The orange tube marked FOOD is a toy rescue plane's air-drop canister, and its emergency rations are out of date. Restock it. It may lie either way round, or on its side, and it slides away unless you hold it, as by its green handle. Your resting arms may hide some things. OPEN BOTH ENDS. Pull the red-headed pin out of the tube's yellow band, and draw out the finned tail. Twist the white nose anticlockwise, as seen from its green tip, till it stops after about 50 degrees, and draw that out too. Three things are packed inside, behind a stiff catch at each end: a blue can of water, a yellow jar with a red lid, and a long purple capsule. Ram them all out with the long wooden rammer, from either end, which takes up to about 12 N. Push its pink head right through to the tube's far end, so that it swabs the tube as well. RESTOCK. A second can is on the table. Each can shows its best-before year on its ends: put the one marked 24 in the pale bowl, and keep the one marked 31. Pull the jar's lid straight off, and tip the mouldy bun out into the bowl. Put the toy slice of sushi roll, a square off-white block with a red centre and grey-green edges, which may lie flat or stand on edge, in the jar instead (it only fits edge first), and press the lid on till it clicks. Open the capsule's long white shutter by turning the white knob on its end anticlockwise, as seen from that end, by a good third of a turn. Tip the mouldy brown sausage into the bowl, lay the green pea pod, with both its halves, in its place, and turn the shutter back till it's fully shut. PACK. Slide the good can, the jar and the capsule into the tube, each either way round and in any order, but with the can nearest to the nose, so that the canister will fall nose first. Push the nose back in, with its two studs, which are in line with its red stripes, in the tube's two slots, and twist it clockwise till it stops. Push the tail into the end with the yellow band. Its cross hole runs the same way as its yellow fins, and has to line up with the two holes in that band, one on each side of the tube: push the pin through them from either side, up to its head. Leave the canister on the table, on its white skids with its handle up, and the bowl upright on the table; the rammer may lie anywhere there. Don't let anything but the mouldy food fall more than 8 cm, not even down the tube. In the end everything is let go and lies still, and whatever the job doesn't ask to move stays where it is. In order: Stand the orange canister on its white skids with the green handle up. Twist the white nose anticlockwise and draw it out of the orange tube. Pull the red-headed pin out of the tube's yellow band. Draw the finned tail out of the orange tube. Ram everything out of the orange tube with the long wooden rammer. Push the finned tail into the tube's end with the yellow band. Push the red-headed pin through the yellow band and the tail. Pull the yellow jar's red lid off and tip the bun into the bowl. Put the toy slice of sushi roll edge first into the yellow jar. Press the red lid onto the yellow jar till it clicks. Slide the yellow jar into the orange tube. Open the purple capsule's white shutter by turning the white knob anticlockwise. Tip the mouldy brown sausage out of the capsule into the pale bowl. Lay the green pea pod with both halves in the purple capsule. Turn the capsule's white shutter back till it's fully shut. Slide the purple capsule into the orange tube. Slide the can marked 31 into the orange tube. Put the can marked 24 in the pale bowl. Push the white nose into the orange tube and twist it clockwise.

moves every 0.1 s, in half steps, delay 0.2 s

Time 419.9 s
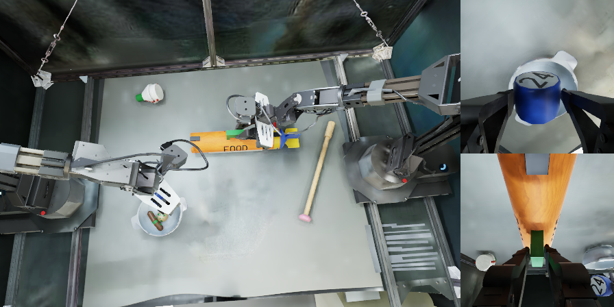C571 R501686327432573495506499400016 L450682279501600500419501558052

L500530491
L500532496
L501532498
L501522498
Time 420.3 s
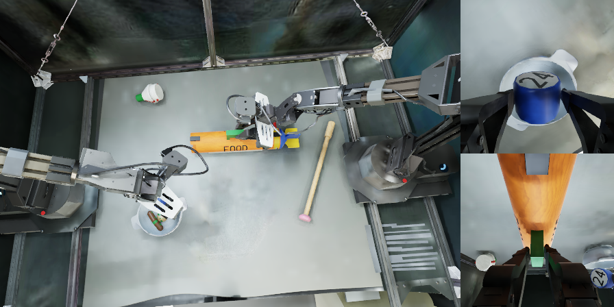C571 R501686327432573495506499400016 L451687277501600500417501556052

L498518499
L498518499
L498522499
L500520500
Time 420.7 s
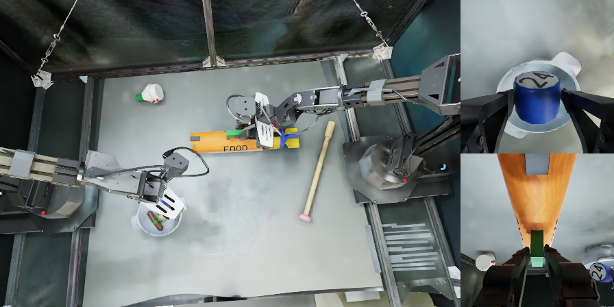C571 R501686327432573495506499400016 L451690277501600500417501556052

L501518498
L498516499
L498512499
L501506498
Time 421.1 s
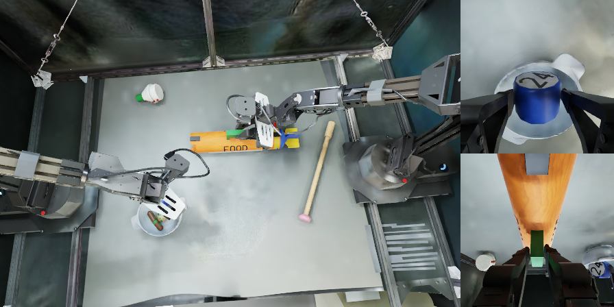C571 R501686327432573495506499400016 L451693277501600500417501556052

L498506499
L498504499
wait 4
L499504497
hold
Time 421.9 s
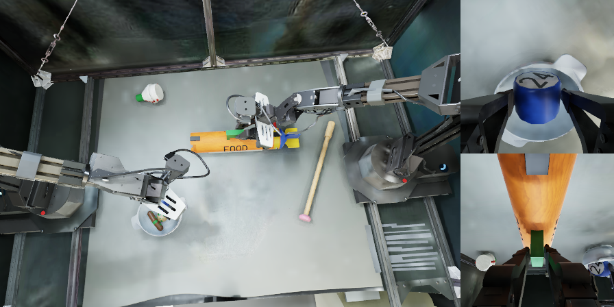C571 R501686327432573495506499400016 L451693277501600500417501556052

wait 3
L500504500
L501508498
L498514499
L498516499
